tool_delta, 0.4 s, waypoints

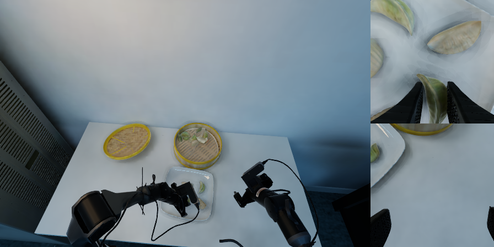R 270 752 289, -7 83 56, 82 -27 50, 98. L 35 891 271, 50 86 12, 34 -7 -94, 22. Camera 934, 3 78 63, 100 -3 0

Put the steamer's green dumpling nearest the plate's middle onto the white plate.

R500500500500500500501 L492502511498497501498
